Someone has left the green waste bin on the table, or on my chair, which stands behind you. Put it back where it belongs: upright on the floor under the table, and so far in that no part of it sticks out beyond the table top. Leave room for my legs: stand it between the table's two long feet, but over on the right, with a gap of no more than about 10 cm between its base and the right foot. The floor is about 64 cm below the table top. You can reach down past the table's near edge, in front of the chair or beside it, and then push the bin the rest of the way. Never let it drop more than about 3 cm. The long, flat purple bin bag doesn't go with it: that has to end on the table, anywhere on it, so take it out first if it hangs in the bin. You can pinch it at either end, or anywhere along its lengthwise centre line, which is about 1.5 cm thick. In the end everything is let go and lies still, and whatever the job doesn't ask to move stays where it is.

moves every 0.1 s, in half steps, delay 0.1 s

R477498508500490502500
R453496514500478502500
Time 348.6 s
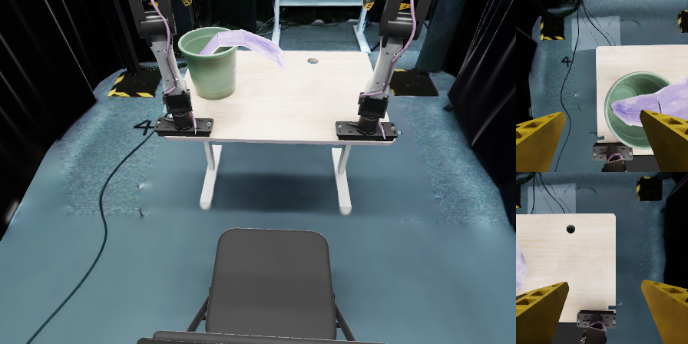C548 R596611529501589545600500498094 L419609538504588547600498496094

R430494522500468504500
R414490526503460506500
R424486521503464506500
R421484519503462506495
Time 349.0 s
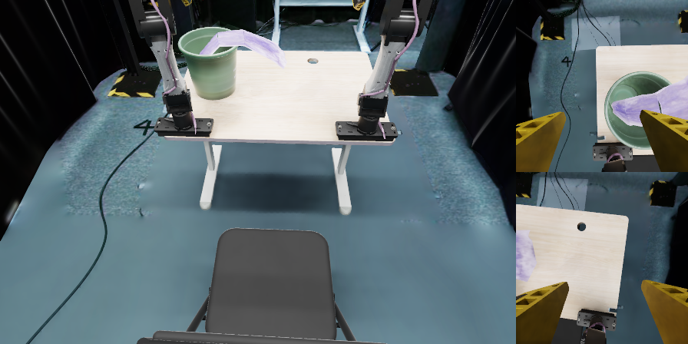C548 R585612532491590544599502516094 L419609538504588547600498496094

R417484517503460508495
R423488515503464508500
R419492511501462508500
R415490512503460506500
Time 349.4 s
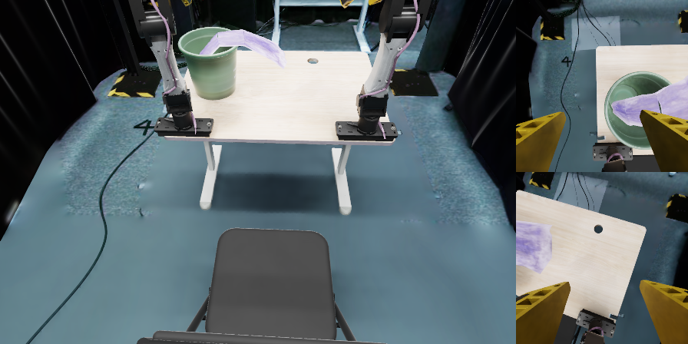C548 R574611535483589542595504531090 L419609538504588547600498496094

R419488511503462506500
R417490511503460508495
R415490512503460508495
R418490509505462508500
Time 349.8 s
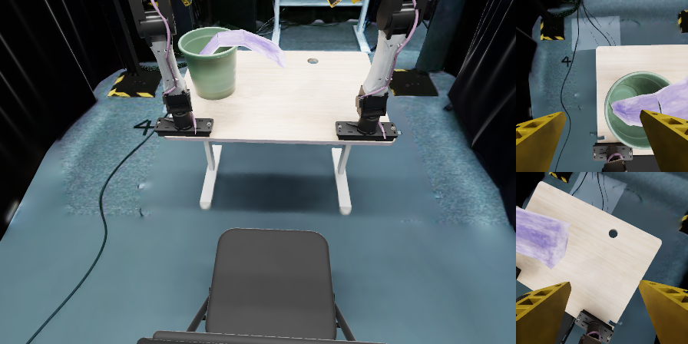C548 R562611537473588538587506548087 L419609538504588547600498496094

R412492508505460508500
R410492506505460508500
R414490508507462507500
R412492508507460509495
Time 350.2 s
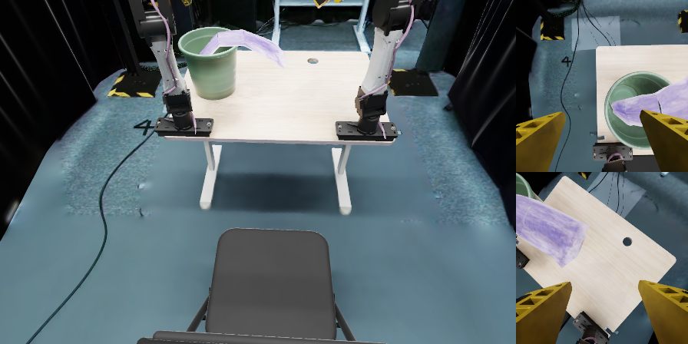C548 R549611538464588532576507564086 L419609538504588547600498496094

R410494506507460509495
R412494506507462509500
R408496502507460509500
R406498500507458509500
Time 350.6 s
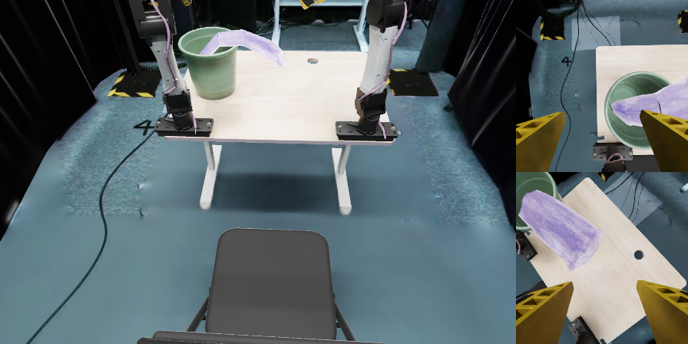C548 R536612539457586526563508577082 L419609538504588547600498496094

R412498500507460509500
R407500498507458509495
R407502494509458509495
R409502494509460509500
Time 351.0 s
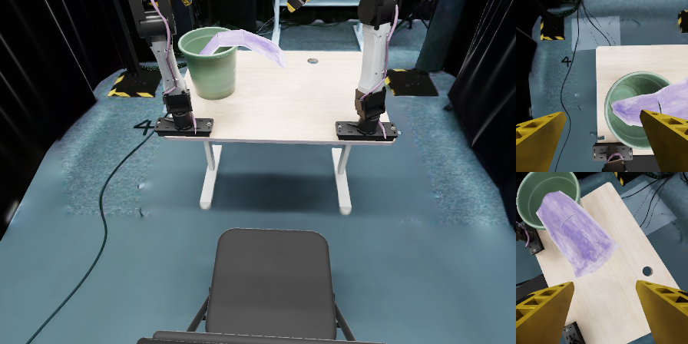C548 R523614539451585519547508588079 L419609538504588547600498496094

R407504490507460511500
R407504490507460511500
R409506490507460511500
R408510486507458511495
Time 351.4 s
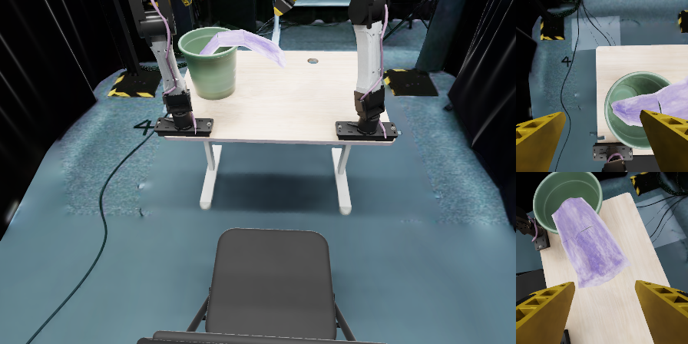C548 R507616538445583511527506596078 L419609538504588547600498496094

R408512484507460513495
R414512483507462513500
R436504486507470511500
R445502489507474511500
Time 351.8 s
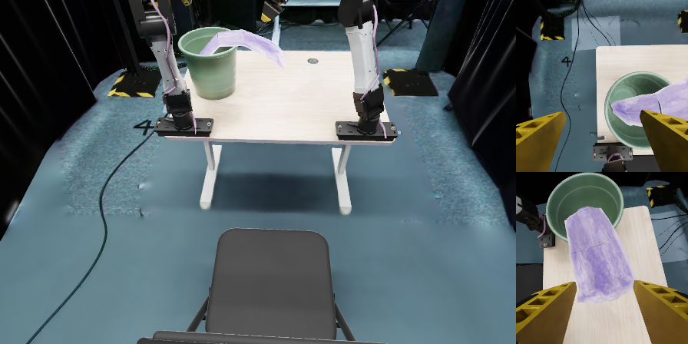C548 R496620536441581504512504599073 L419609538504588547600498496094

R451500490505476510500
R451500488505478510500
R455504486503480508500
R464506483501482506500
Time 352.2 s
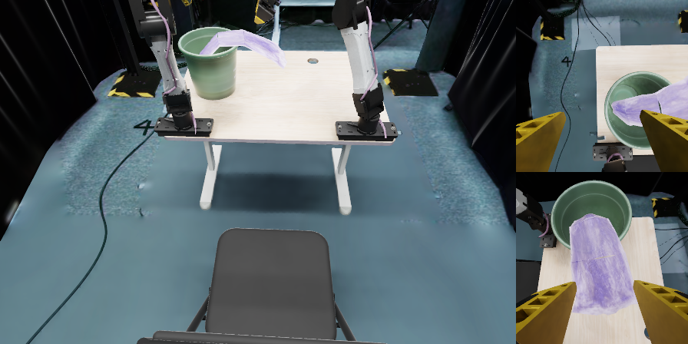C548 R490621536439579501503501600073 L419609538504588547600498496094

R467502489501484508500
R469500491501486508500
R469502491501486508500
R469502489501486506500
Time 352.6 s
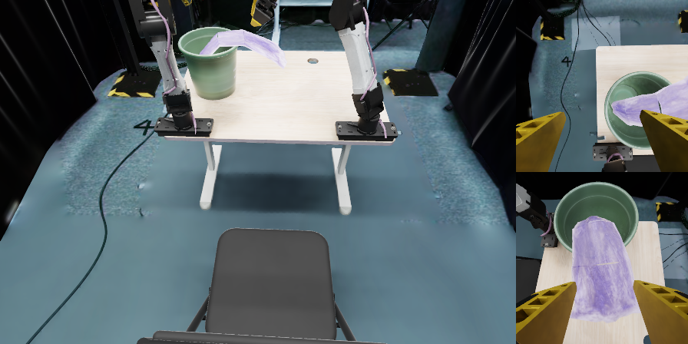C548 R487622535438578498497500600073 L419609538504588547600498496094

R471500489501486506500
R477498490501488506500
R485498489498490504500
R489498489498492504500
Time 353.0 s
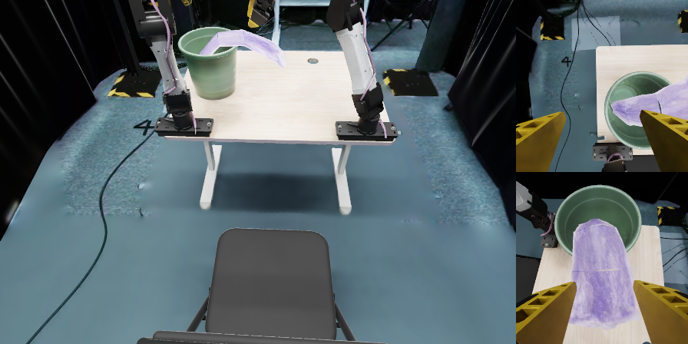C548 R484622535437578497494499600073 L419609538504588547600498496094

R489498489496494504500
R491500489496494502500
R491500491496496502500
R493500493
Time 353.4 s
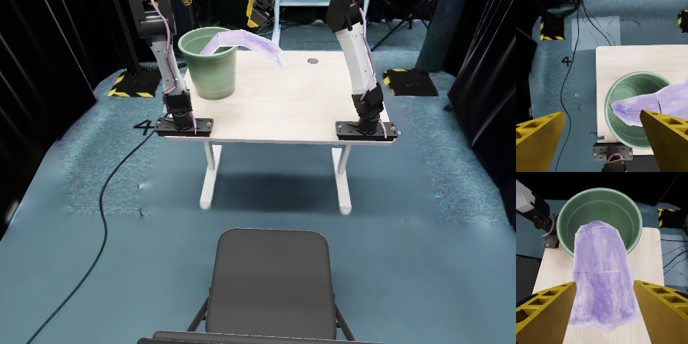C548 R483622534436577496492499600073 L419609538504588547600498496094

R497502494
hold
hold
hold
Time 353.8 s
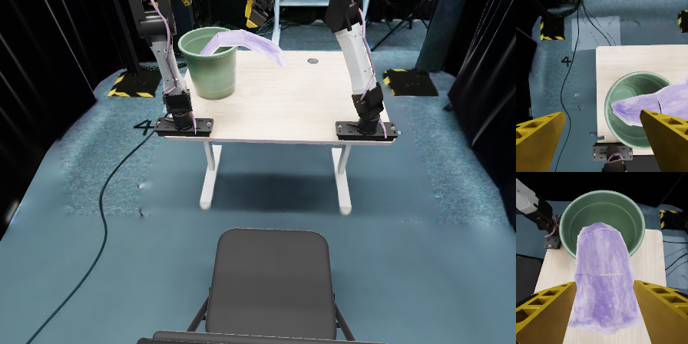C548 R483622533436576494491500600073 L419609538504588547600498496094

hold
R488520501502500496493
R474538500501500494493
R462556499501500492493
R458566504503502490500
R467560509503506490500
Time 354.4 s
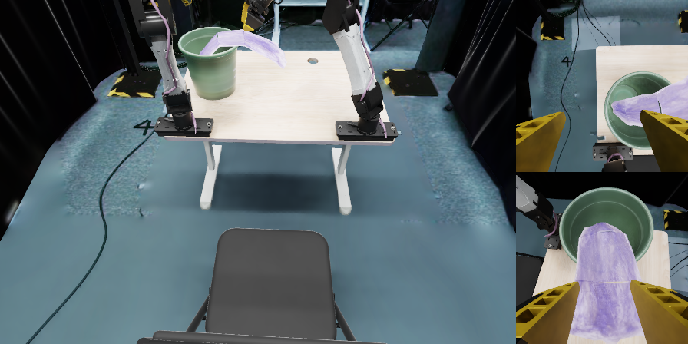C548 R479626531437577492488501599065 L419609538504588547600498496094

R477548514503508492500
R483536516505508493500
R487530515505506493500
R491524513503506494486
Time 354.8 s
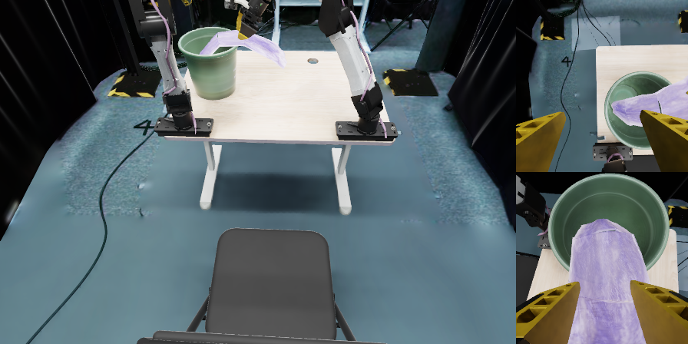C548 R474633531440580493488501599064 L419609538504588547600498496094

R495520512502506496486
R499510512504506498493
R501506512504506498500
R503508512504506498500
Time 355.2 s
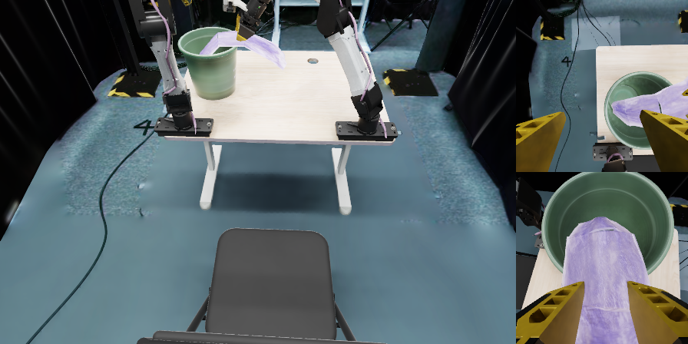C548 R473634531441580492489501599051 L419609538504588547600498496094

R503508510502506496500
R503508508502504498460
R505506506502504496460
R504508502500502496468
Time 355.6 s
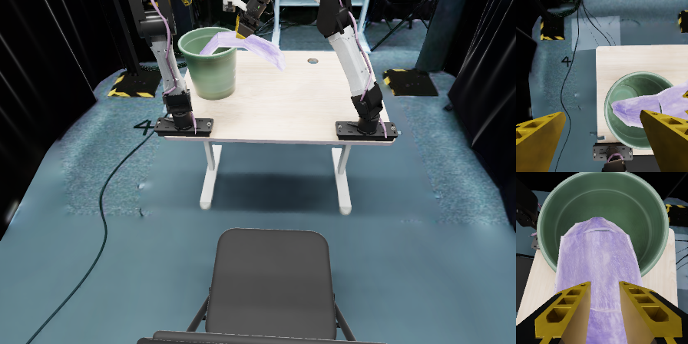C548 R473634532440580495490499600029 L419609538504588547600498496094

R506508499500502496475
R506506499500500496475
R506506499500500496475
R518482502498500504490
R530456503497500510490
R551426504498502518490
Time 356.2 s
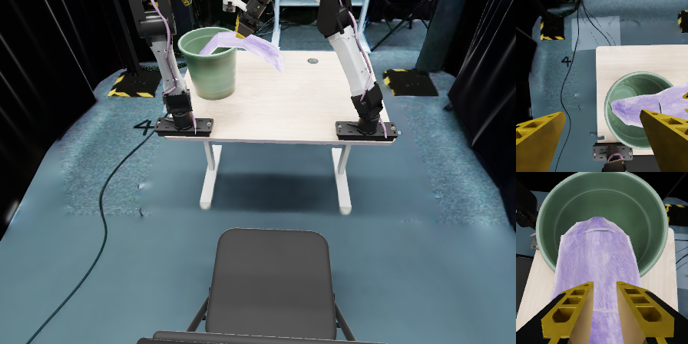C548 R473635533440580495491500600025 L419609538504588547600498496094

R566394502496502526490
R582368499499504532490
R582350493502502540490
R553378483503496534490
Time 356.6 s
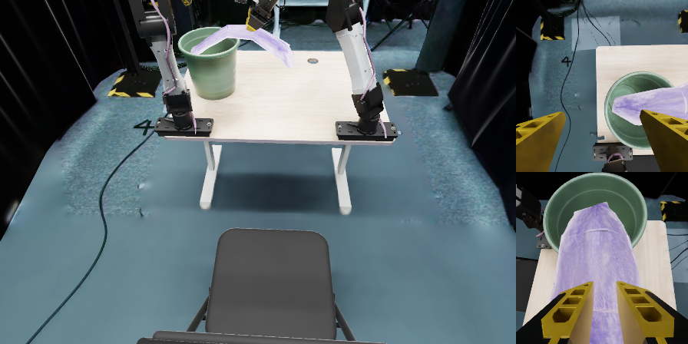C548 R486625536435576497499503600025 L419609538504588547600498496094

R520414478502492526490
R498450480502490518490
R490466479501490514490
R490466481501490514490
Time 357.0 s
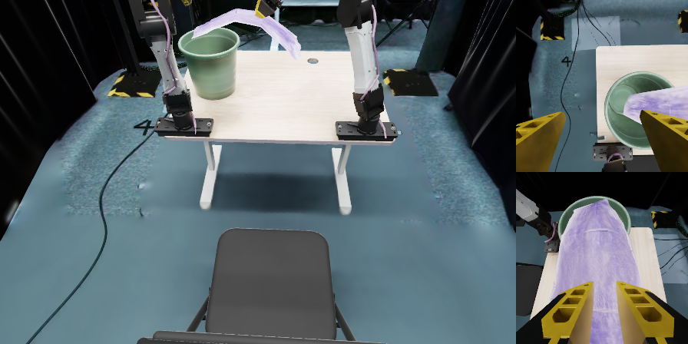C548 R491618537431572499500502600025 L419609538504588547600498496094

R490466483501490514490
R493466485503492512490
R495468488505494510490
R497472492505496508490
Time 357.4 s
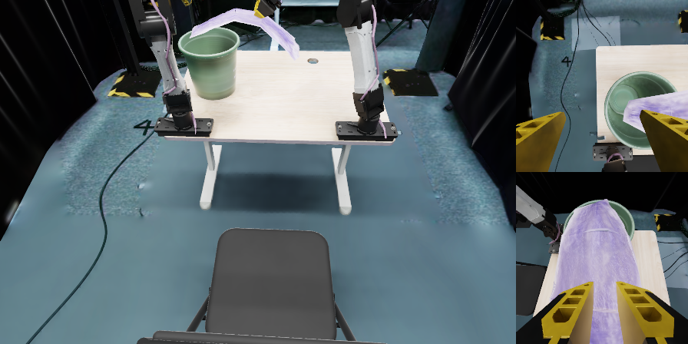C548 R490617535429570495497503600025 L419609538504588547600498496094

R500476496505498506490
R500482500504500504490
R500490502
R500498504
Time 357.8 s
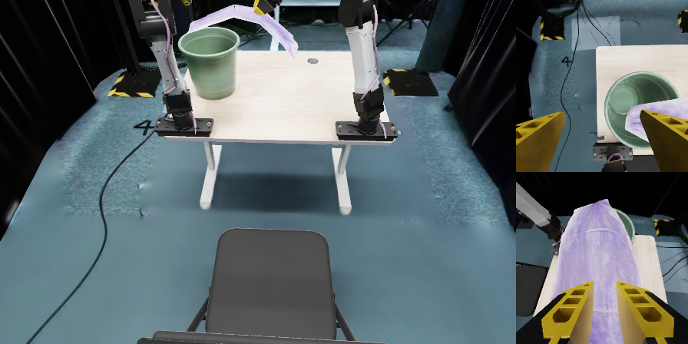C548 R489614534427568495495502600025 L419609538504588547600498496094

R500502504
R500504504
R500506504
R500506504
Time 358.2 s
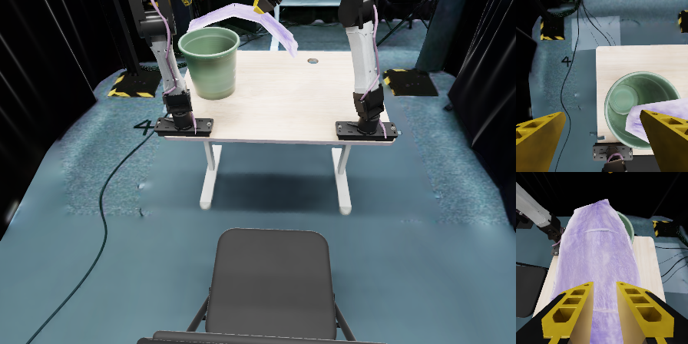C548 R489613534426568496495501600025 L419609538504588547600498496094

R500506504
R500506504
R500506504
R500506504
R500506504
R528494504500504500490
R556482503500506504490
R552482499498506504490
R568474496501508506490
R571472490499508506490
R583478487497510506490
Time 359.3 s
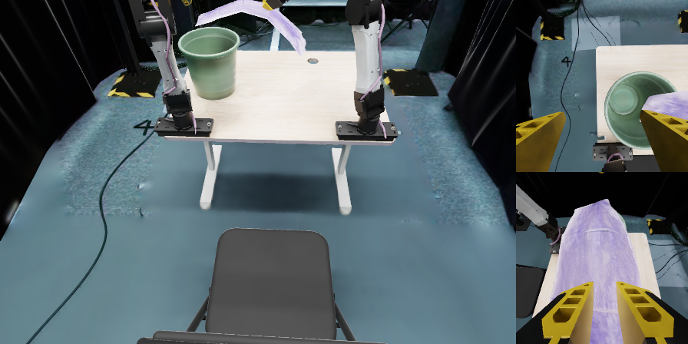C548 R498611535426567501501500600025 L419609538504588547600498496094

R565480490497506506490
R569492488496510504490
R571504486496512502490
R583512483494516501490
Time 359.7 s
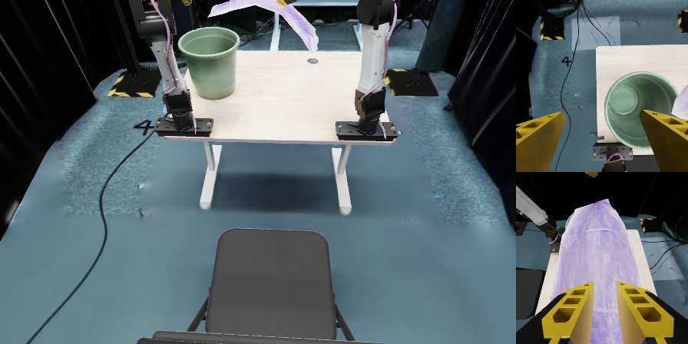C548 R510607535425566506508500600025 L419609538504588547600498496094

R565502490498512502490
R560514493500512502490
R559534489498512500490
R569552486496514498490
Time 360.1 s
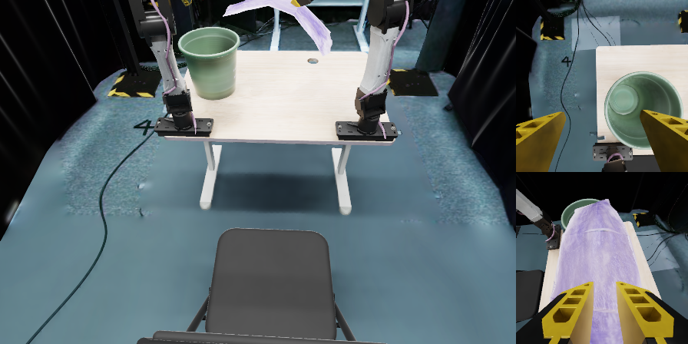C548 R522609534426566513517500599025 L419609538504588547600498496094

R554536493498512498490
R542542496502508498490
R534558497502504496490
R539582493499506492490
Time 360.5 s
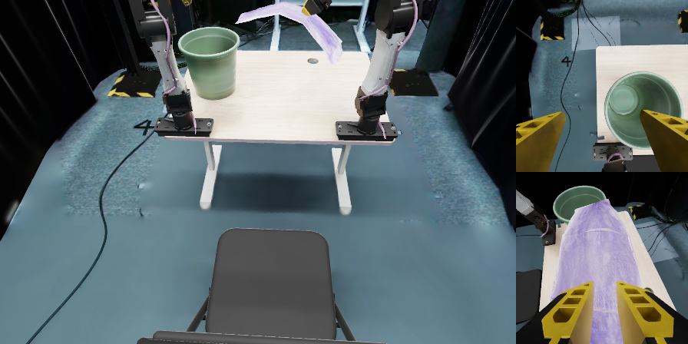C548 R531616533428568516524502597025 L419609538504588547600498496094

R532564497499504492490
R528564500503504492490
R524566502505502492490
R530586495501502490490
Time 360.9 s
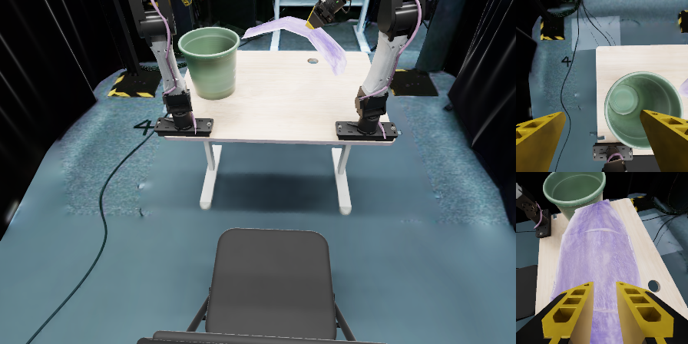C548 R535627531431571516526503597025 L419609538504588547600498496094

R524568500501502490490
R522570500503502490490
R522574500503502490490
R526590496501502488490
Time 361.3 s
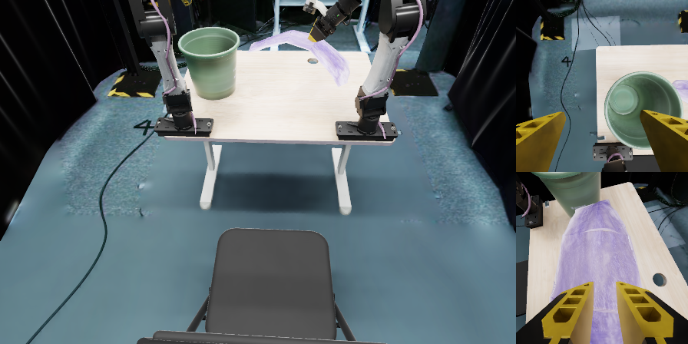C548 R538640530435575516527503596025 L419609538504588547600498496094

R522572498501502490490
R520570502501500492490
R518578502501500492490
R520590498499500490490
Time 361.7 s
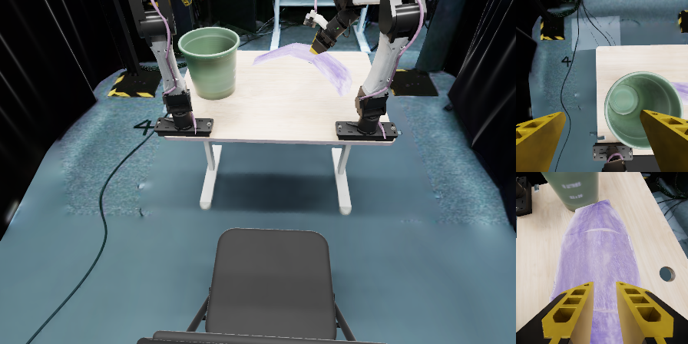C548 R540649530438577516527501596025 L419609538504588547600498496094

R520602494495500488490
R520604498497502488490
R518584500497502492490
R516576501499502492490
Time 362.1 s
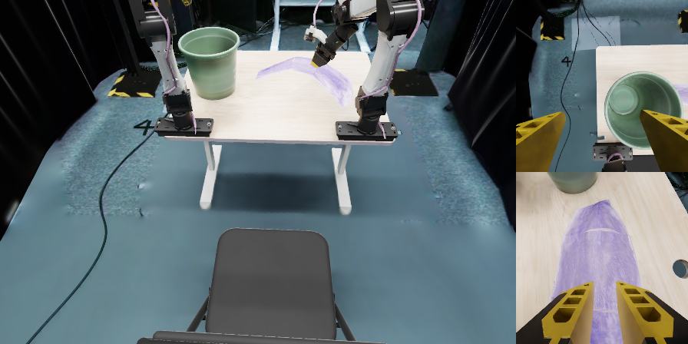C548 R542662528442580515527502596025 L419609538504588547600498496094

R512568501499500494490
R512566497
R511564493495500494490
R511554493
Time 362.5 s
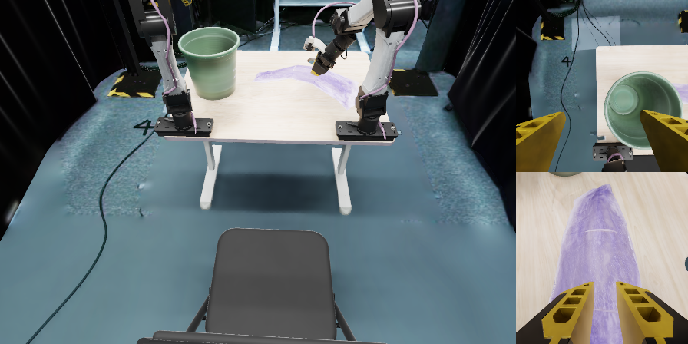C548 R543670529443581515527500596025 L419609538504588547600498496094

R509548493
R509544491
R509538489496502496490
R511536487496502496490
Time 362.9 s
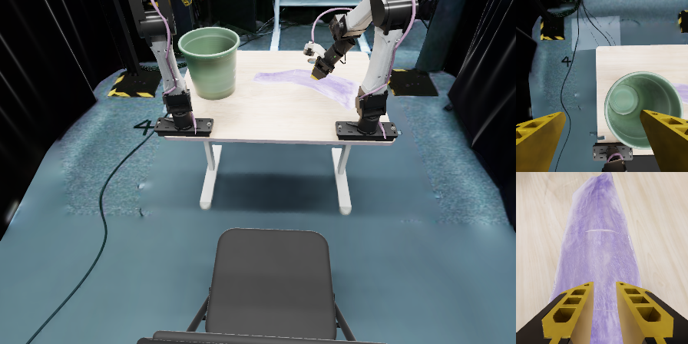C548 R544675530444581516527499596025 L419609538504588547600498496094

R511538487494502497490
R511540485492502497490
R511542485492502497490
R511534483492502497490
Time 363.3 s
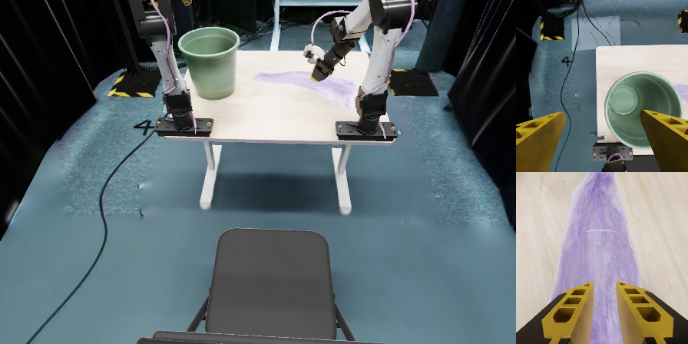C548 R544677530444581517527498596025 L419609538504588547600498496094

R509528483492500497490
R509524485492500497490
R509524483492502497490
R509522483492502497490
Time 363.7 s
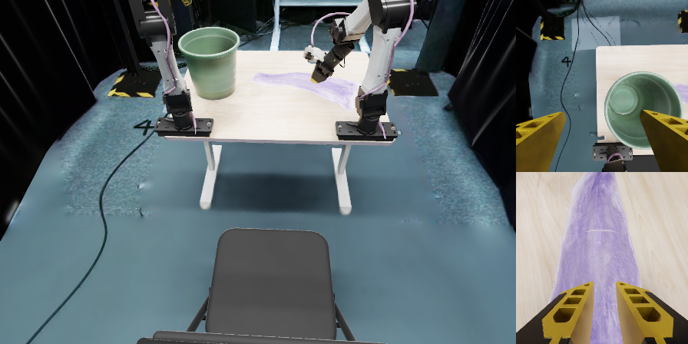C548 R544678530444581517527498596025 L419609538504588547600498496094

R509522483494502497490
R509520485492502497490
R507516489494500499490
R504508496
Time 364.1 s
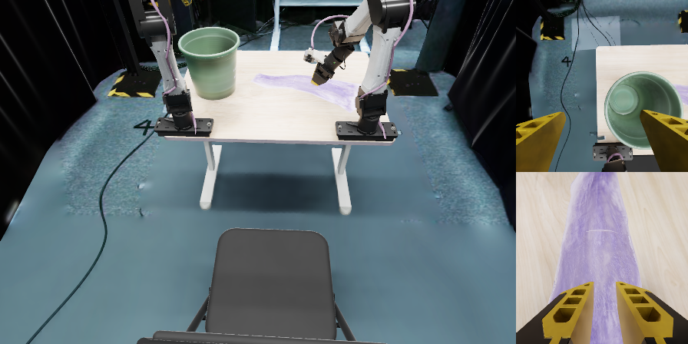C548 R545680529445582515527500596024 L419609538504588547600498496094

R502502496
R500500496
R500498496
hold
hold
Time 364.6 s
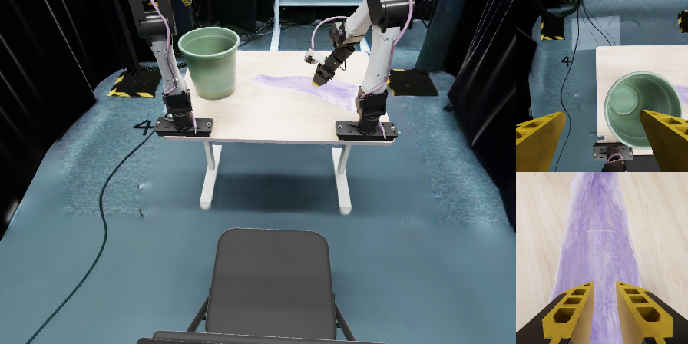C548 R545681528446583515527501596024 L419609538504588547600498496094

hold
hold
hold
hold
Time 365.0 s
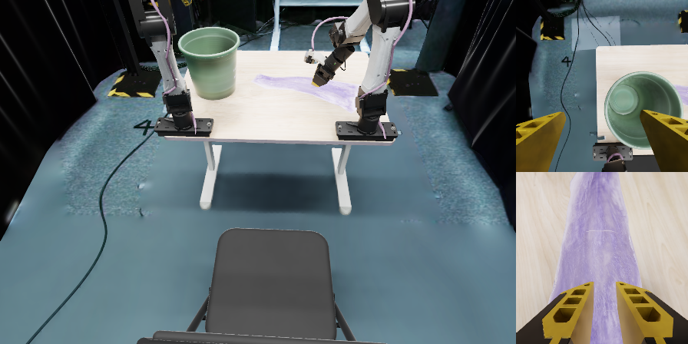C548 R545681528446583514527501596024 L419609538504588547600498496094

hold
R498498500500500500531
R498498500500500500531
R498498500500500500526
hold
